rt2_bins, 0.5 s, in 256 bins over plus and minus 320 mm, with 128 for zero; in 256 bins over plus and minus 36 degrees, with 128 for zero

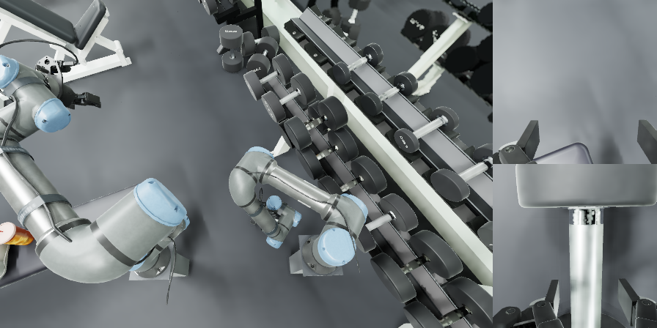R 272 -192 85, 0 0 -100, 95 -32 0, 56. L 469 518 920, 46 -1 -89, 3 -100 2, 87. Camera -123 -35 1574, 47 -1 -88, -2 -100 0

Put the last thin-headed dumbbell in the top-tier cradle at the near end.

0 128 128 124 128 128 128 93 128 128 128 128 128 128 0
